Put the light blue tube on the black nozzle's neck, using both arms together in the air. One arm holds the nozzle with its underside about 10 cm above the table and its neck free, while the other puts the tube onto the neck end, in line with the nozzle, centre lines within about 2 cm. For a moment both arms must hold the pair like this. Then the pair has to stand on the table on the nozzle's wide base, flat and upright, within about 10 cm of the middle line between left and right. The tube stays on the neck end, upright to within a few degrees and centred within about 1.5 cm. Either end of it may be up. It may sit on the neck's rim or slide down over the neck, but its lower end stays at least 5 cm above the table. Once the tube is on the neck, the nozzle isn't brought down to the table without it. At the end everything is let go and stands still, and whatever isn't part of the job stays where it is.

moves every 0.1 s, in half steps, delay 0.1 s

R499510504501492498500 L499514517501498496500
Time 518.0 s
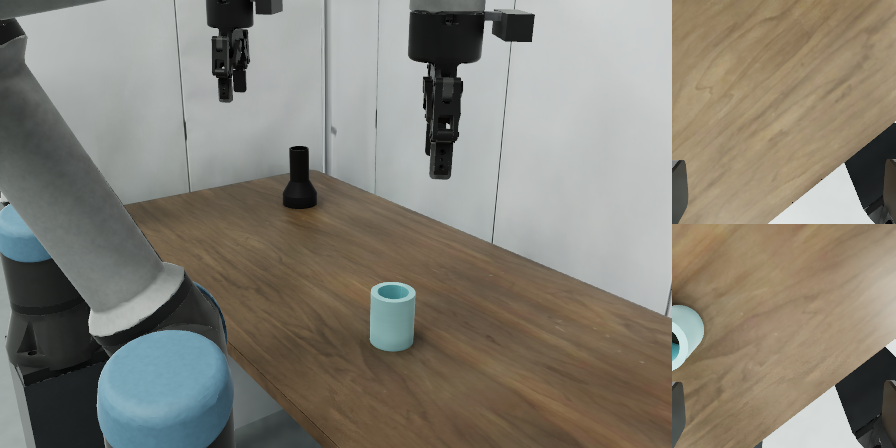C521 R527553423499600500492500400085 L455552526499600500489500401085

R500520510504482498500 L501526536502496491500
R497536520506466495500 L499550567502492484500
R496546525509454494500 L497564586501490478500
R494560531512442491500 L496582608502488474500
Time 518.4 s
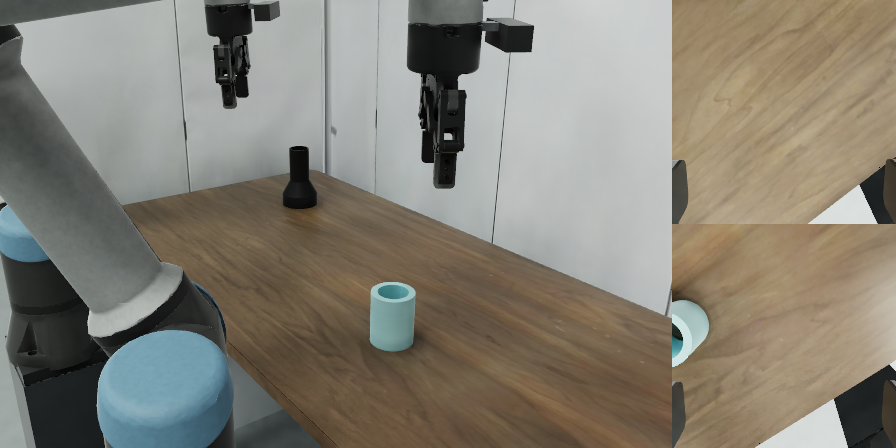C521 R527558426502600503510503401085 L456559536509600502493503400085

R495564534512436491500 L497588616502486471500
R492568537513434490500 L499592617503486470500
R492566537512434491500 L498592614503484470500
R492564534514434491500 L499590607503486470500
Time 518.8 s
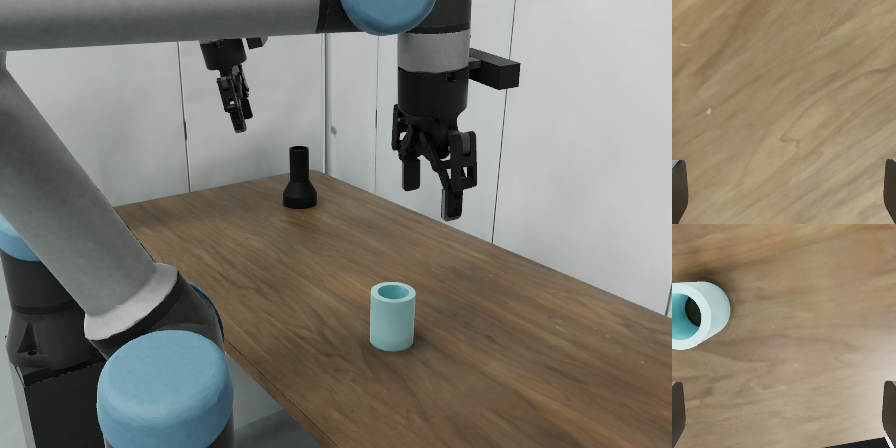C521 R526569432505599512549509413085 L456574557528596506502505400085

R492562534513432493500 L498588604503484470500
R490562533514432491500 L500584596503486470500
R491560531512432491500 L501582591503486470500
R491558531513434490500 L503578585501486468500
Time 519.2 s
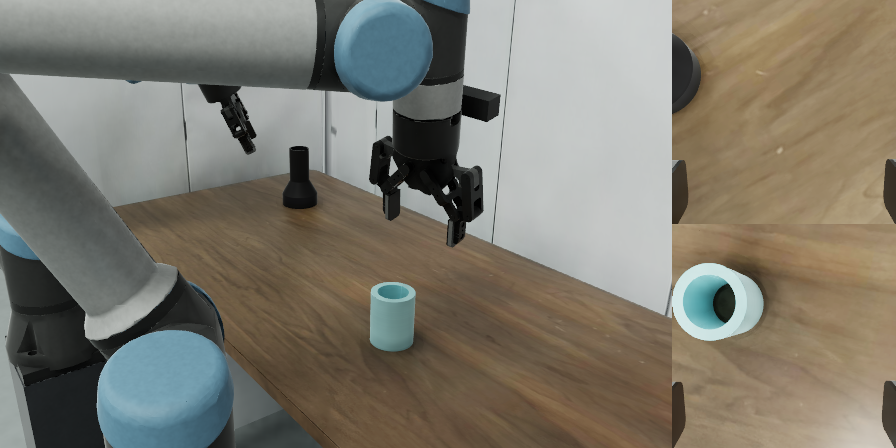C521 R525580438503597523581511442085 L457588575546588512512507401085

R493556530512434491500 L503576582501486468500
R491556531513434493500 L504572574501484468500
R491554528513432493500 L503570568503484470500
R491552528514432491500 L508566559501484468500
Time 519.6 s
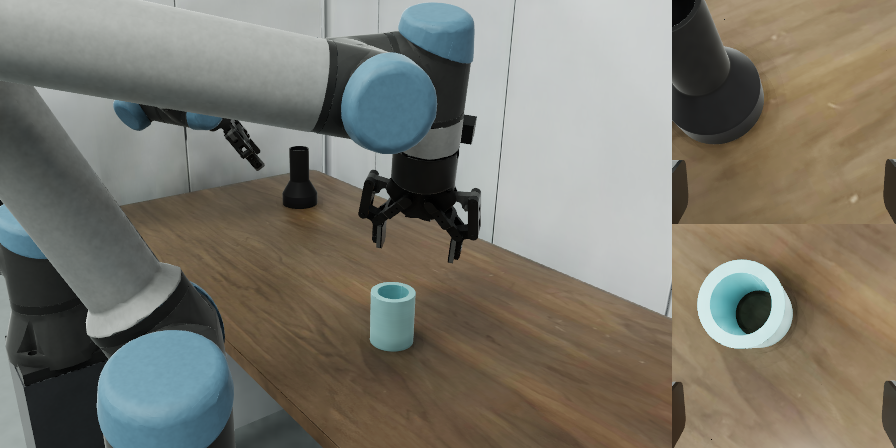C521 R524589443497595531598509481085 L459600590561577519523505403085

R489550527513434490500 L509562554501486468500
R489546524512438491500 L510556543502486471500
R489542522510444493500 L509550534502488474500
R491534518508456496500 L510538520500490480500
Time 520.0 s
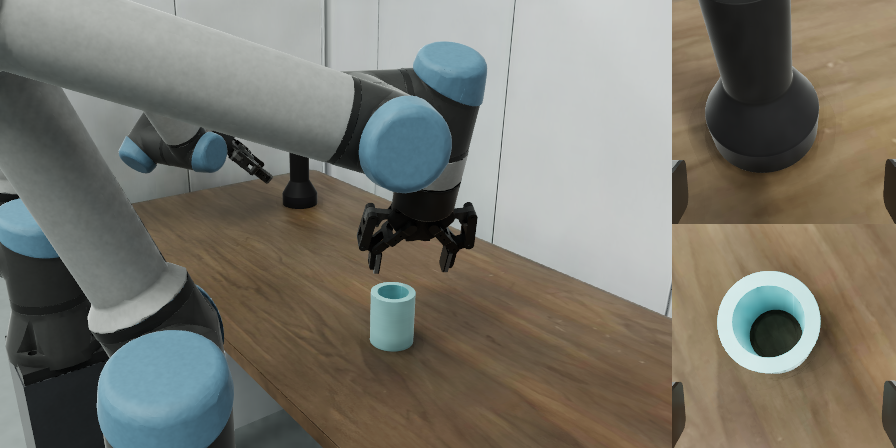C521 R523596448490593536598502521085 L461609599573563526532503405085

R491528516507466498500 L509532512499492484500
R493518510503482500500 L505518504499496492500
R494510505503492500500 L500512500
R496504502 L498504496
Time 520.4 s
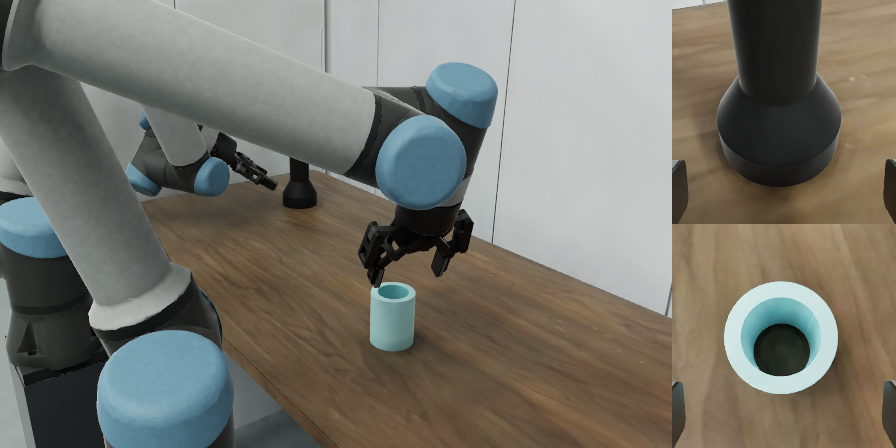C521 R523600450486592536594500535085 L463613601577557529535501406085

R496504499 L497504498
R496502499 L497506498
R496502499 L497504498
hold
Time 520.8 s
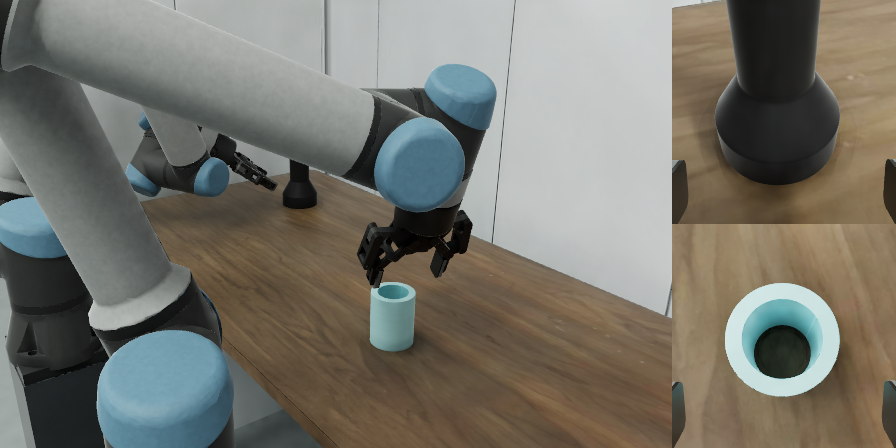C521 R522600450486592537594500535085 L463613600577558528535500406085

hold
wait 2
R498512506 L510508507
R497524510 L520518513
R494544521 L540532523
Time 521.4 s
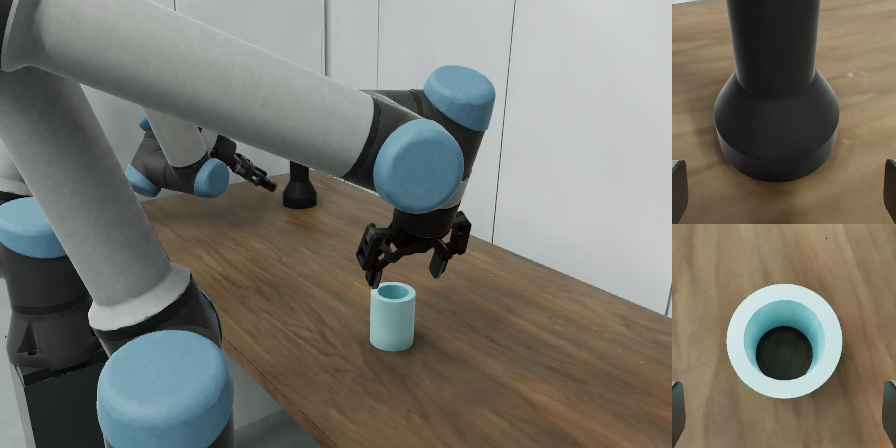C521 R522602450486592537594500535085 L464615601576558528535500406085

R491554526 L555540527
R488558529 L564540528
R489552527 L563536526
R491544521 L555526520
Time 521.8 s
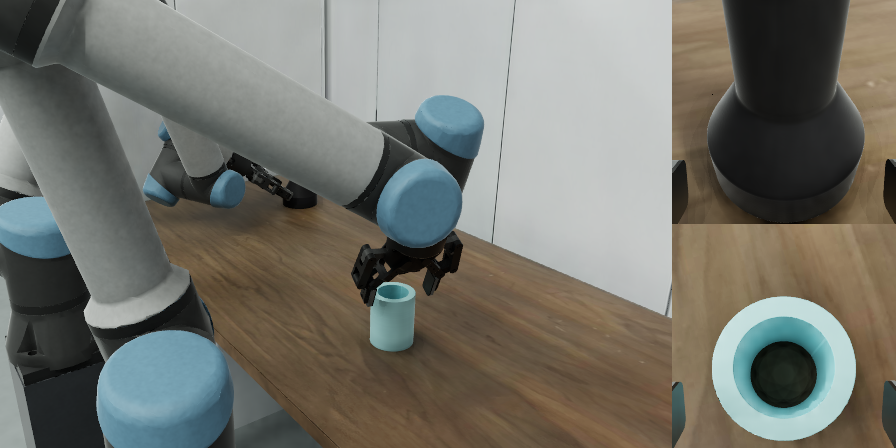C521 R520611455486592537594500535085 L473621606576558528535500406085

R494538518 L549522518
R497526510 L537512513
R497518508 L530508510
R498510503 L518504506
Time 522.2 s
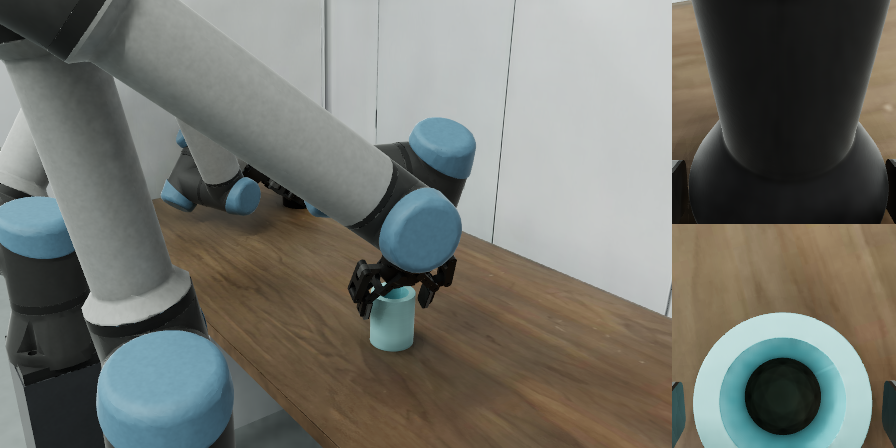C521 R520616457486592537594500535085 L480624608576558528535500406085

R498506503 L513504503
L506502502
L506500499
R500500503500500500460 L504498501500500500460
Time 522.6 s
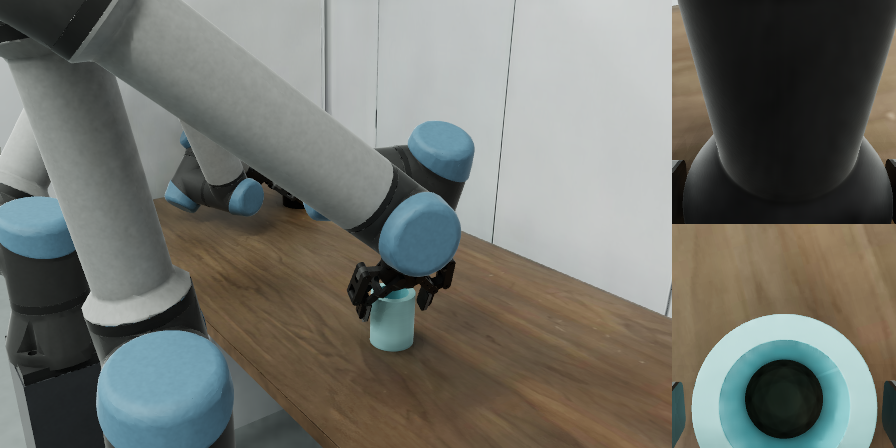C521 R519617457486592537594500535085 L481625609576558528535500406085

R500498503500500500460 L504498501500500500460
R500498500500500500460 L502500501500500500460
R500498500500500500460 L503500500500500500460
R500498500500500500460 L503500500500500500460
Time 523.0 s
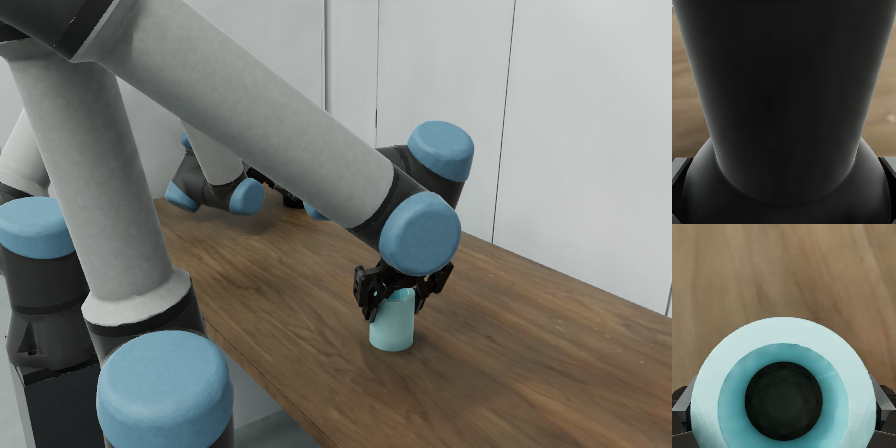C521 R519617457486592537594500535060 L481625609576558528535500406077

R502498501498500499460 L500500500500500500460
R503498500498500499460
hold
hold
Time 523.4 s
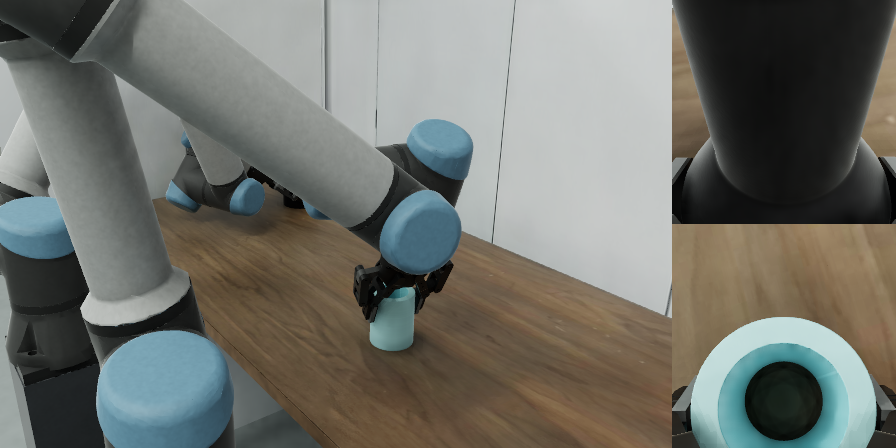C521 R519617457486592536594500535060 L481625609576558528535500406077

hold
R500484500 L501486498
R500466500 L502474494
R502438504 L512456474500504500490
R502422507 L520446455500508500490
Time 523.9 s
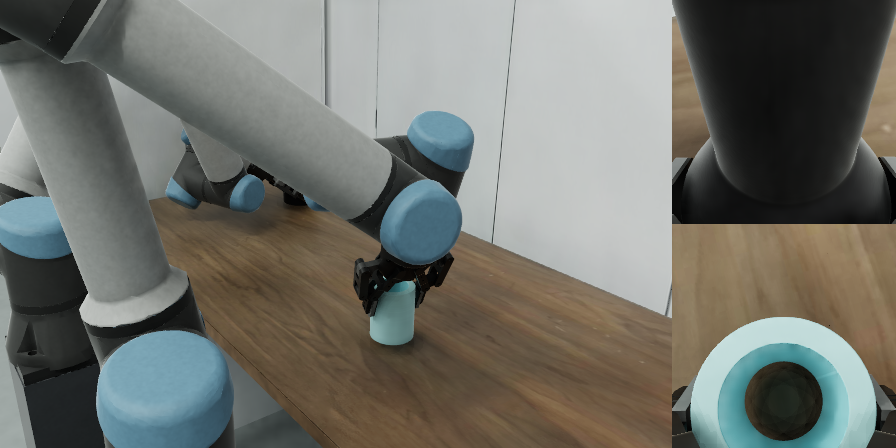C521 R519612458486592536594500535060 L482621608576558528534500406077

R503408515 L536440419500522500490
R503404520503498500490 L546440397500534500490
R503408525 L553450377500544500490
R503416525504498498490 L555456376500546500490
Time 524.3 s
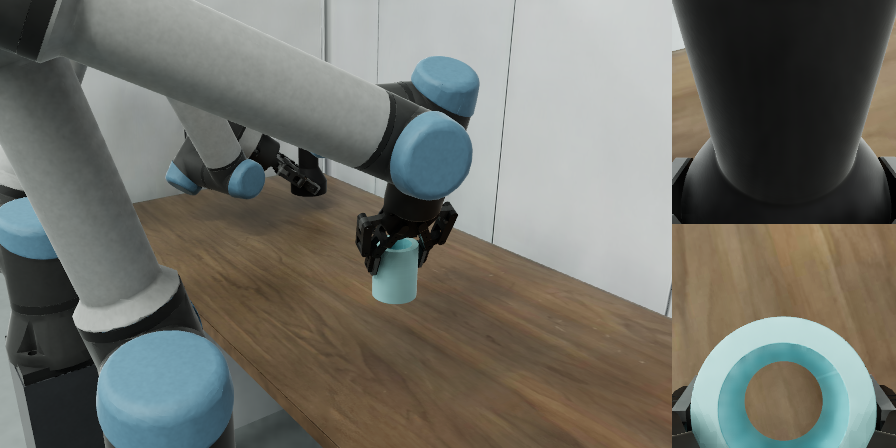C521 R520597460486592537593500536060 L488612594580558517521500402077

R504424528504498495490 L554466373500548500490
R504428528504498495490 L555468371501548498490
R504432531504496495490 L555474371501548498490
R503434532504496495490 L557476370500546500490
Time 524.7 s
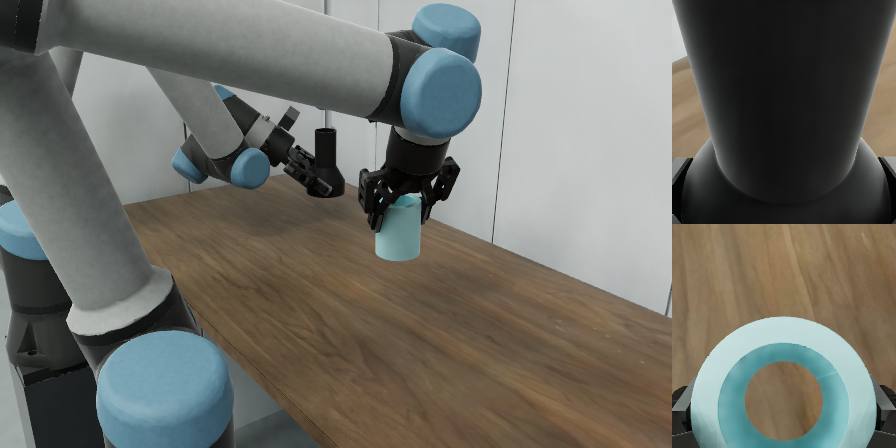C521 R521582466488591539593497537060 L499606569581558490487500401077

R503438535505496496490 L555478371500544500490
R504440538505498496490 L554480370500542500490
R506444542505498496490 L554484370501540498490
R504444544505496496490 L554486370500540500490
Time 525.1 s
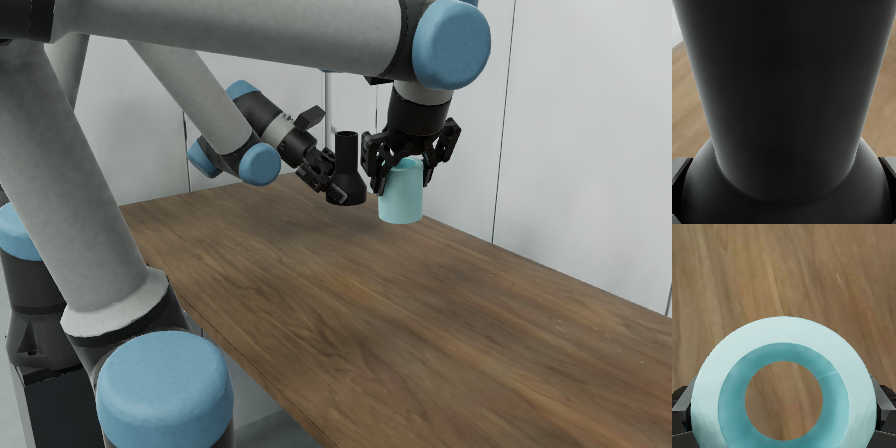C521 R522571472490590542592492539060 L509603546575558469462500408077

R504446548505496496490 L554486370500536500490
R504448551505496496490 L555486371500532500490
R505450556504496495490 L555488371501526498490
R506450562506496495490 L555490371501524498490
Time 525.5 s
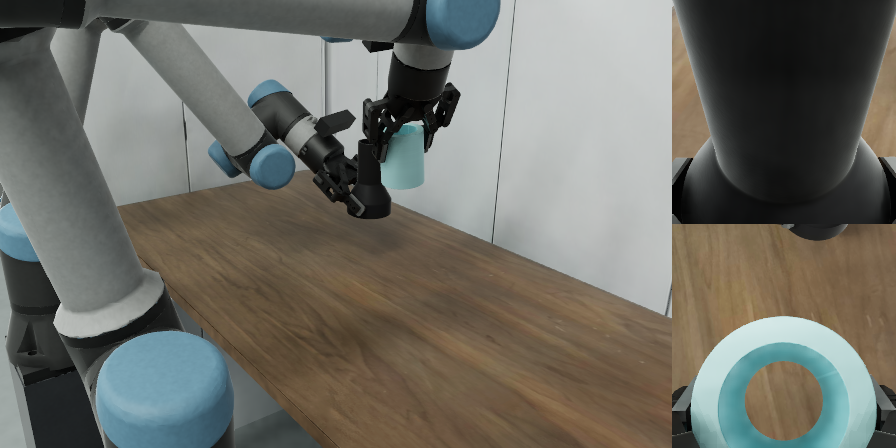C521 R523561481491589544591489540060 L519601523567558454444500417077

R505458566506496495490 L551492383500518500490
R503464568505496496490 L547492395500512500490
R503478568 L534496425
R503484568501498498490 L524498445
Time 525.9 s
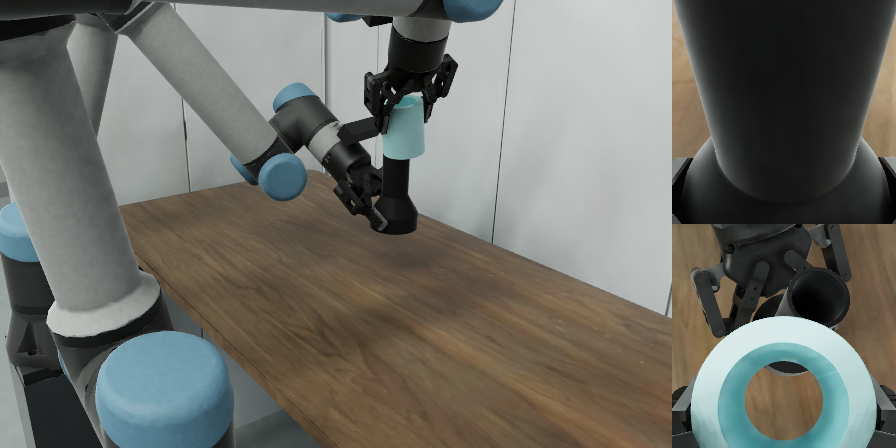C521 R524554493492588547589485542060 L528600504563558448437500423077

R502498557 L511500476
R499502544 L504500488
R497506523
R500502510
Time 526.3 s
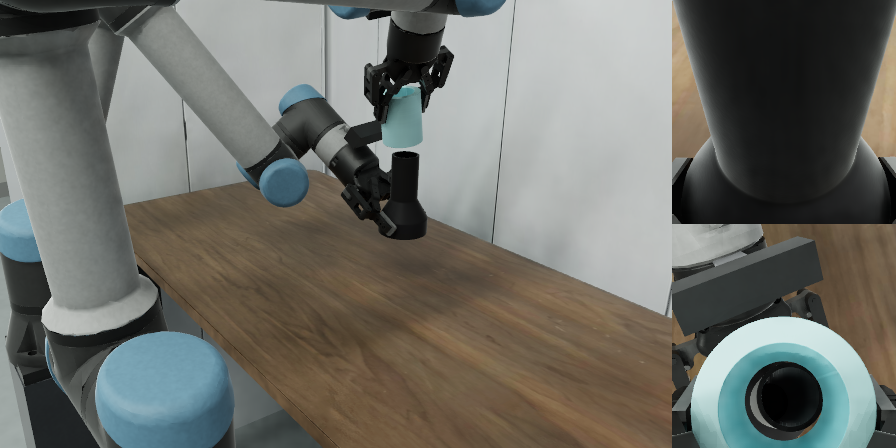C521 R524554501492588547589485542060 L529600501563558448437500423077

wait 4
R503508500
R504514498
R506520499
R507520498502500501490
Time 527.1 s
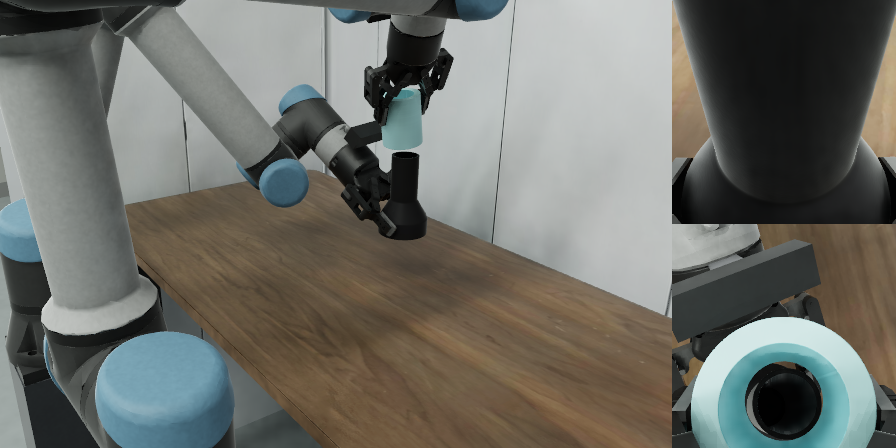C521 R524555501493588547589485543060 L529600501563558448437500423077

R504520498
R502518497
R501514498
R503512500
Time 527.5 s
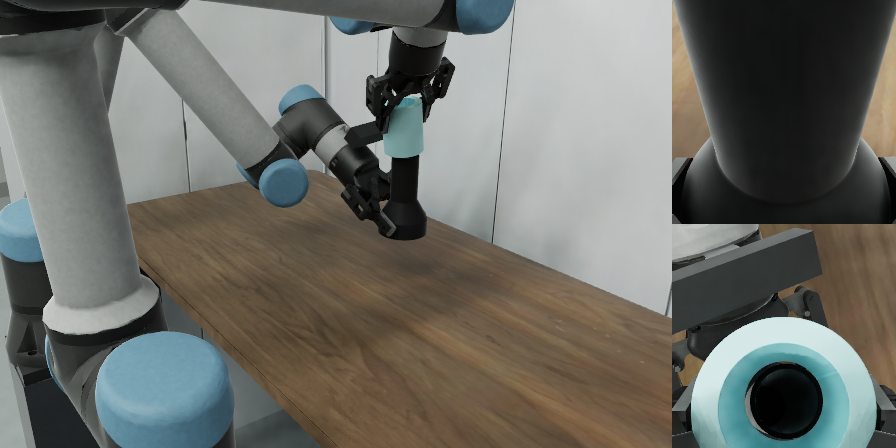C521 R525558501492587548589485543060 L529600501563558448437500423077

R503510502
R503508502
R503508502
R503506502
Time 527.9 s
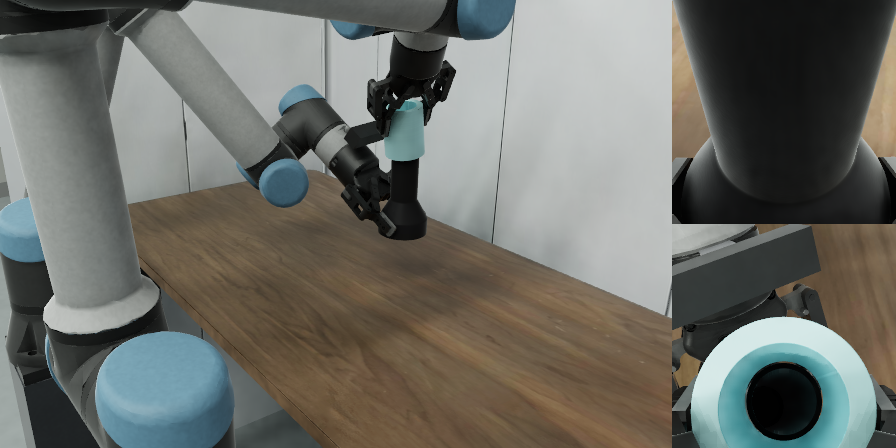C521 R525559502492587548589485542060 L529600501563558448437500423077

R503506502
R502504501496500502490
R503504502494500505490
R502504504490500507490
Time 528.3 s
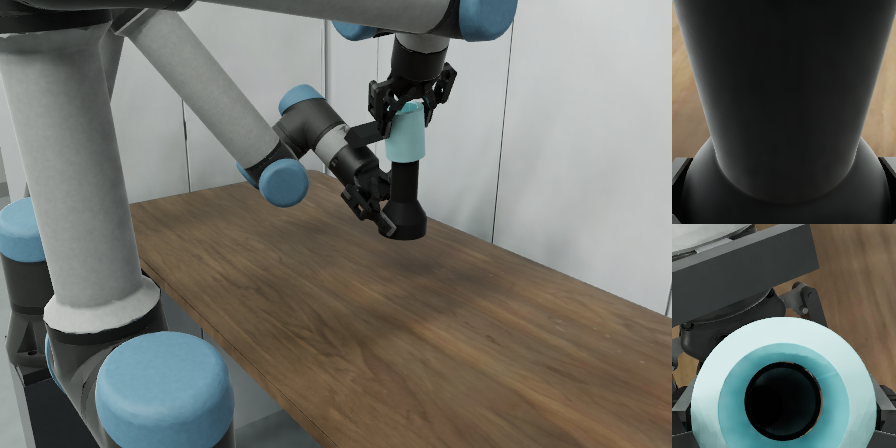C521 R526560502491588546589487543060 L529600501563558448437500423077

R504506505490500510490
R502504504488500509490
R502508504491500508490
R502508504490500507490
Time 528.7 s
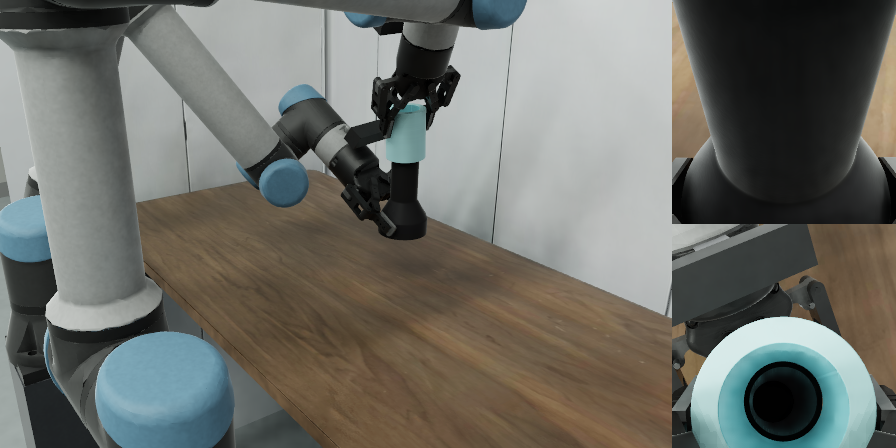C521 R526560503486591540590494543060 L529600501563558448437500423077

R502514504492500507490
R500514503492500507490
R502518501
R500520500
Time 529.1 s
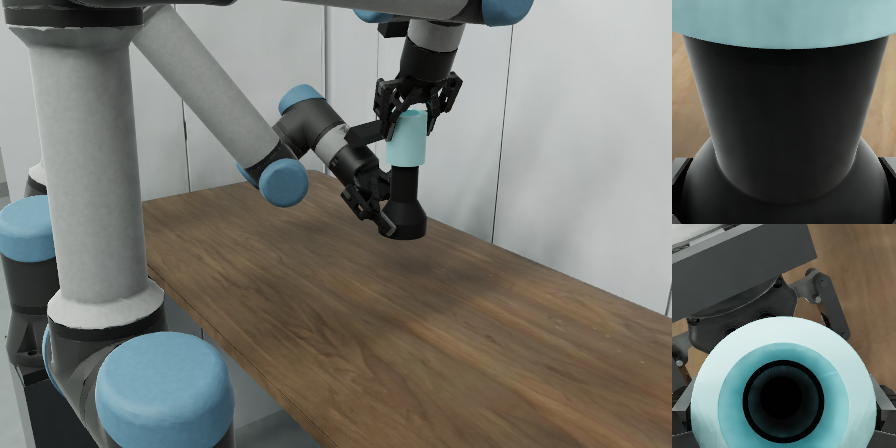C521 R527563503483592536590500543060 L529600501563558448437500423077

R500522500
R500522500
R500522500
R500522500
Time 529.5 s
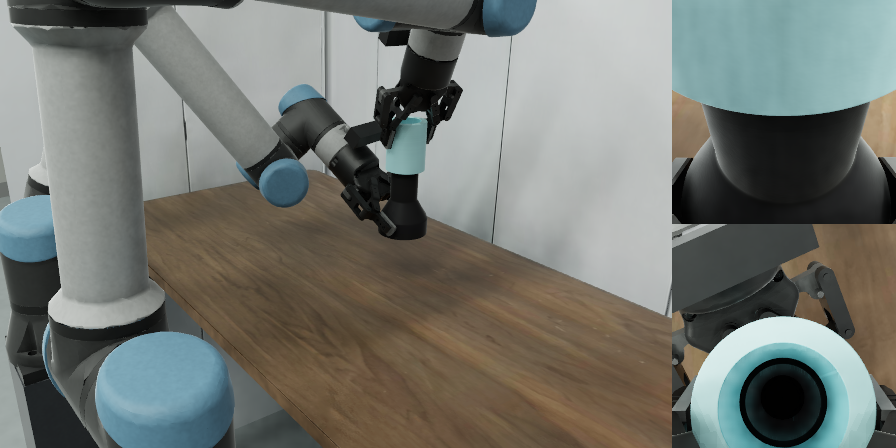C521 R527566503483592536590500543060 L529600501563558448437500423077

R500524500
R500524500
R500524500
R500522500
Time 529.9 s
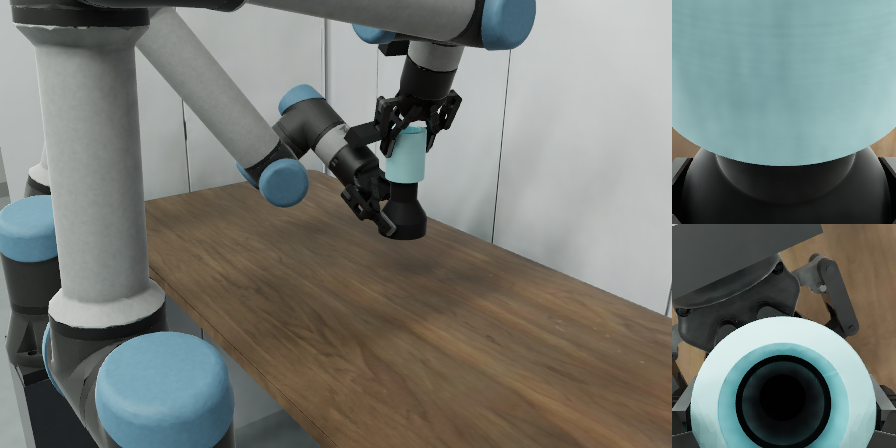C521 R527570503483592536590500543060 L529600501563558448437500423077

R500524500
R500524500
R500524500
R500522500
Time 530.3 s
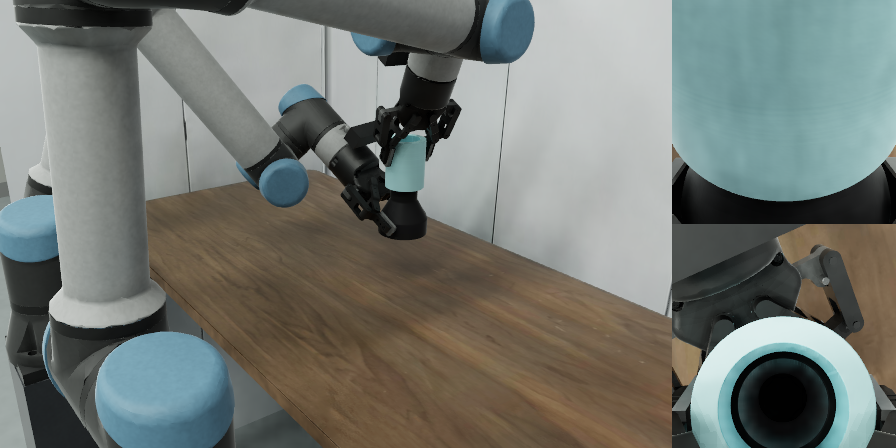C521 R527573503483592536590500543060 L529600501563558448437500423077

R500524500
R500524500
R500518500
R500510500
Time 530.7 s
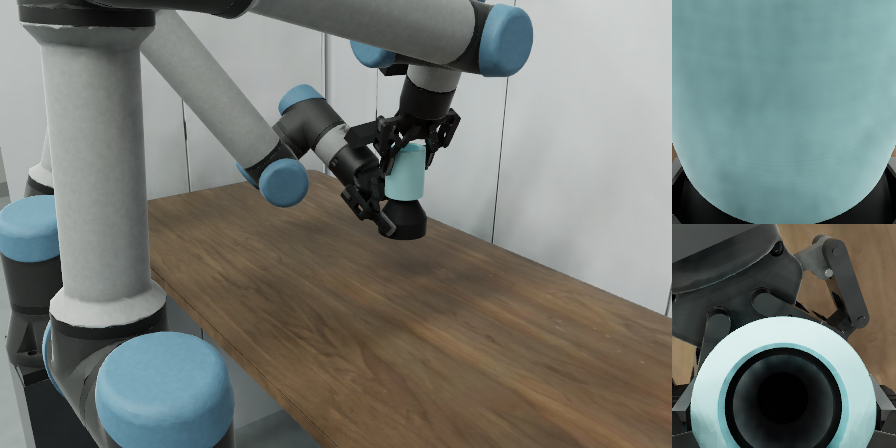C521 R527577503483592536590500543060 L529600501563558448437500423077

R500504500
hold
R500504500499500502525
R500504500499500502525
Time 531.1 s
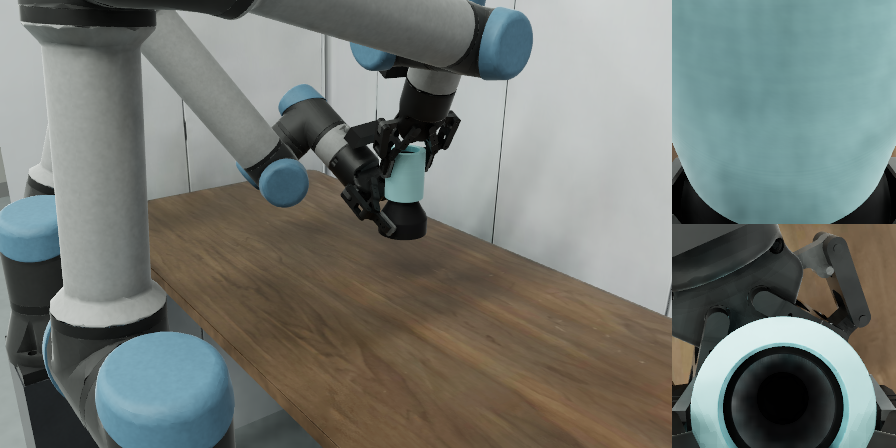C521 R527577503483592536590500543060 L529600501563558448437500423077

R500502500500500500525
R500500500500500500521
R498498499500500500509
hold
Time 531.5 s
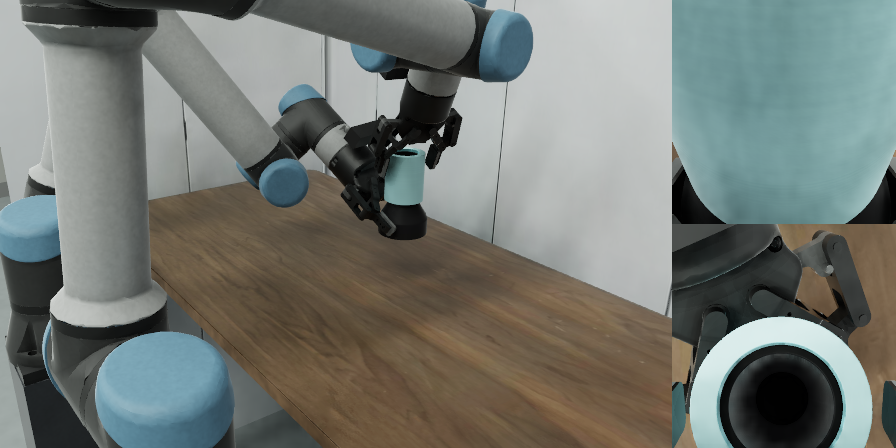C521 R527578503482592536590500543085 L529600501563558448437500423077

hold
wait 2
R502492497 L500512500
R503484492 L500524500
R508470483 L500546500
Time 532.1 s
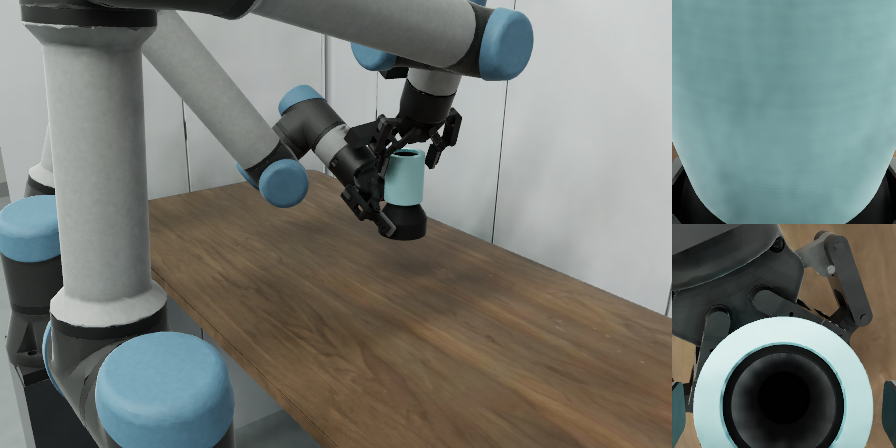C521 R527577503482592536590500544085 L529601501563558448437500423077

R512462474 L500558500
R519458465 L500572500
R522462459 L500574500
R523468457 L500570500
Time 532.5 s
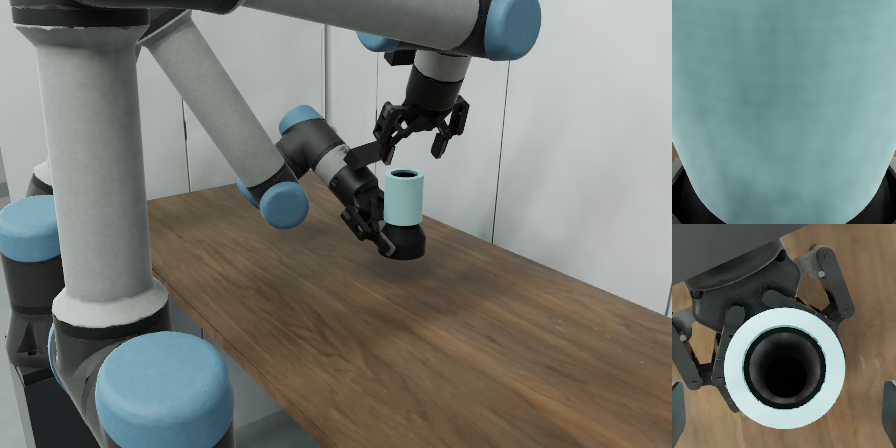C521 R529570497482592536590501544085 L529612501563558448437501423077

R523474457 L500564500
R522480461 L500552500
R519484465 L499546502
R515490474 L499532502
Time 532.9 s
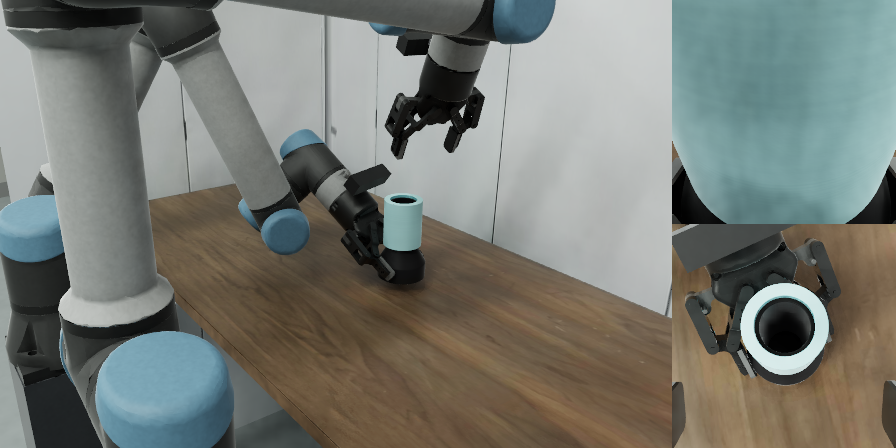C521 R533567490482592536590501544085 L529621501563558448436501423077

R510492480 L497528500
R506496489 L499516502
R502498494 L499512502
L500506500500500500514
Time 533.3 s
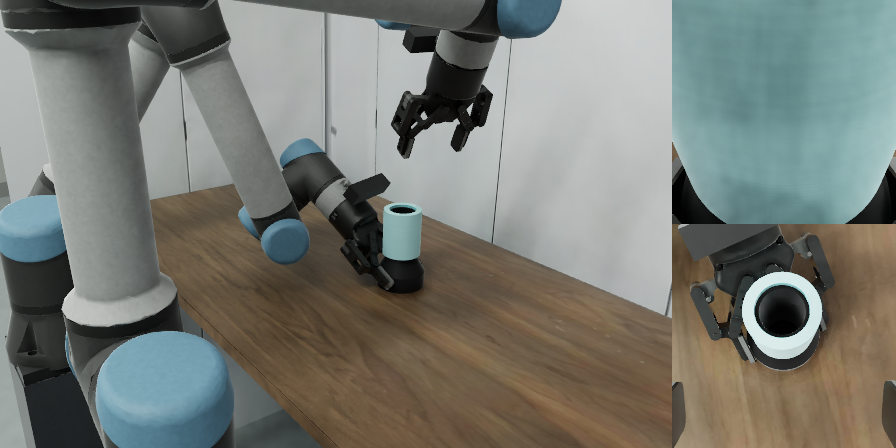C521 R534566488482592536590500544085 L529624501563558448436501423077

L500506500500500500508
L500506500499500502508
L499506502
L500504503
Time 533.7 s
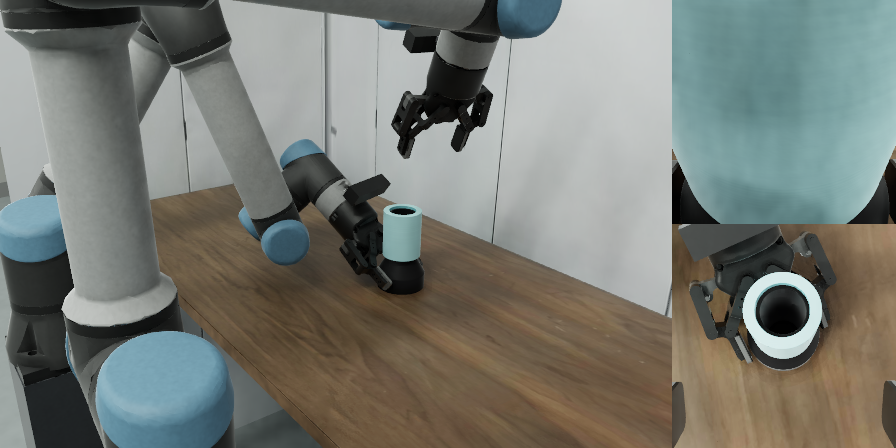C521 R534566488482592536590500544085 L529624500563558448436500423085

hold
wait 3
L491494508
L479488517
L463474529
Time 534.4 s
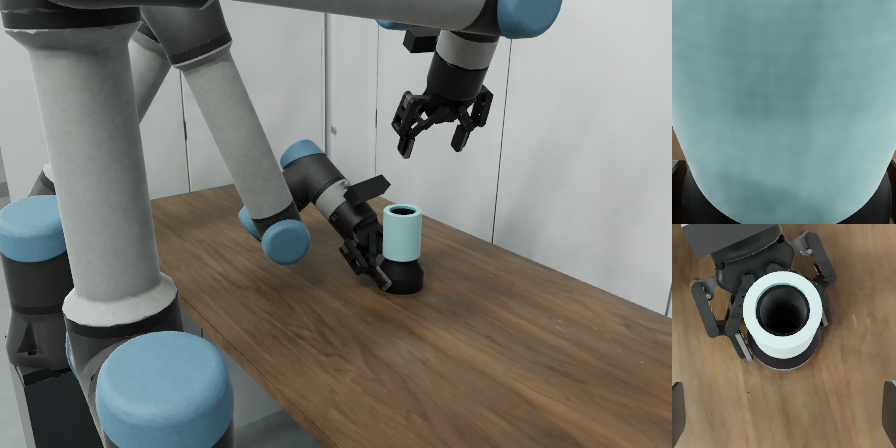C521 R534566487482592536590500543085 L528624502563558448436500423085

L454462538
L443448545
L440442550
L441442548
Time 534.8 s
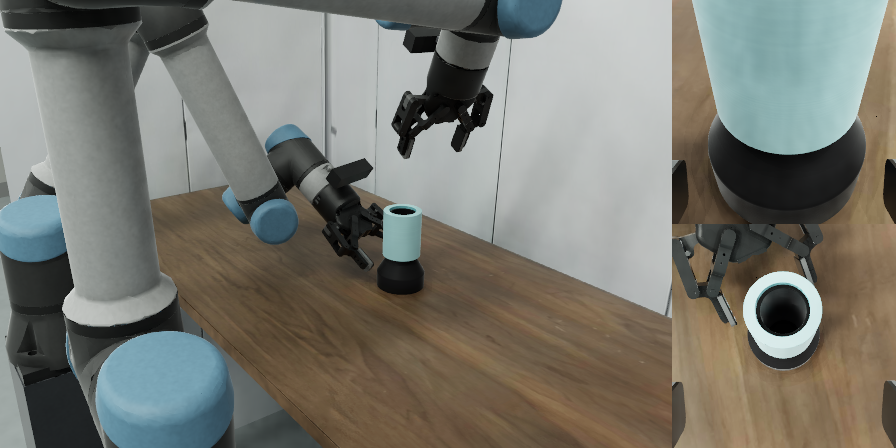C521 R534566487482592536590500543085 L519616509563558448436499423085

L447444543
L459456531
L467464523
L482482511
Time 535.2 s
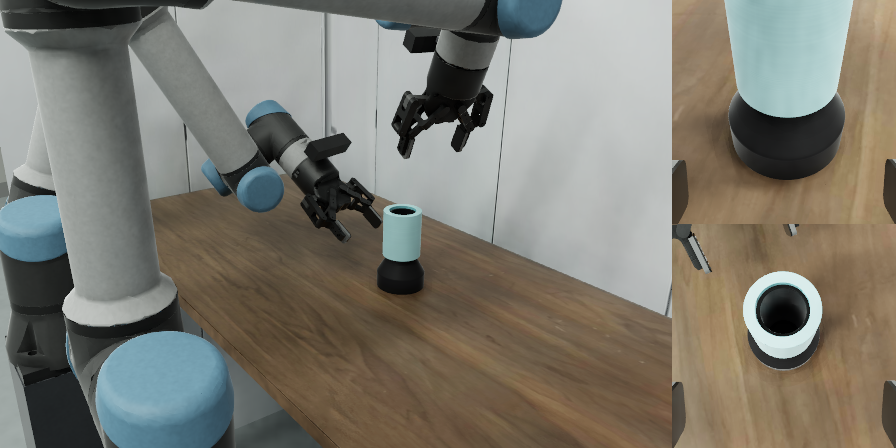C521 R534566487482592536590500543085 L511608516563558448436500423085

L492490504
hold
hold
hold
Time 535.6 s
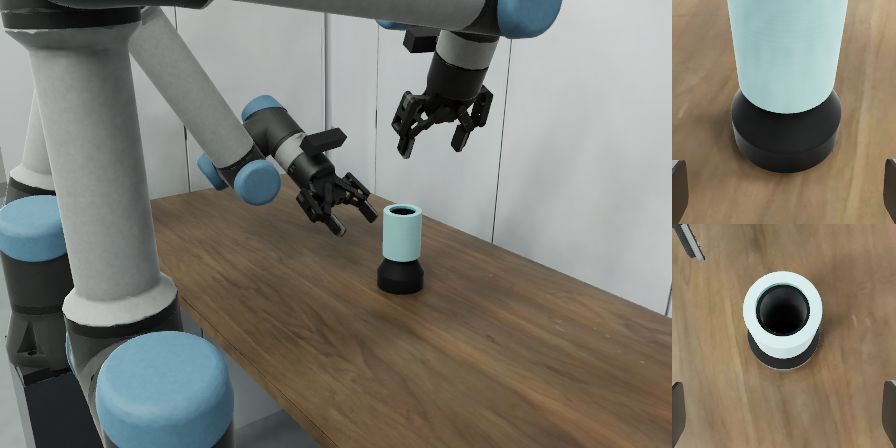C521 R534566487482592536590500543085 L510607517563558448436500423085

hold
hold
hold
hold
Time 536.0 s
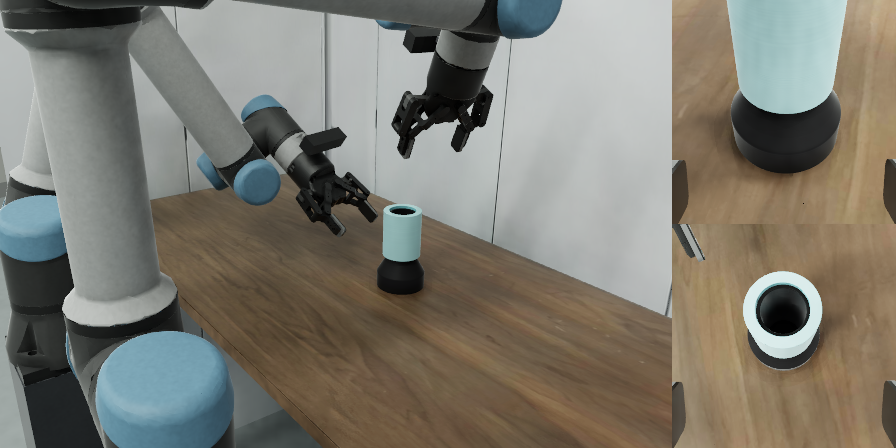C521 R534566487482592536590500543085 L510607517563558448436500423085

hold
hold
hold
hold
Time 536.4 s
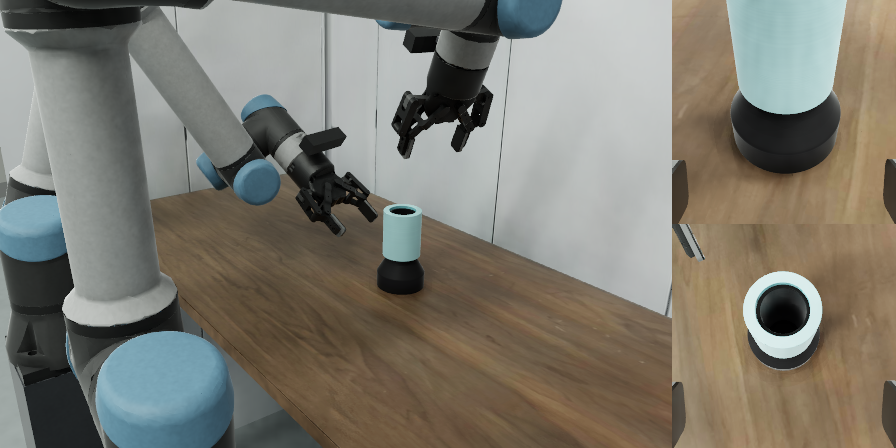C521 R534566487482592536590500543085 L510607517563558448436500423085

hold
hold
hold
hold
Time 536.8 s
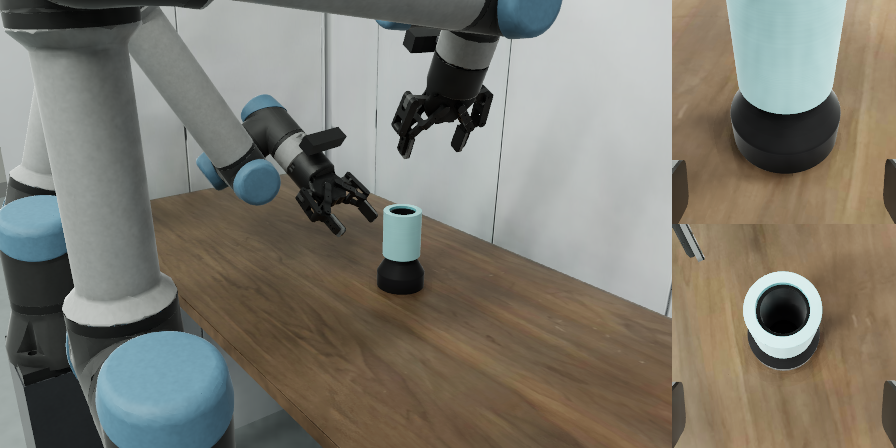C521 R534566487482592536590500543085 L510607517563558448436500423085

done
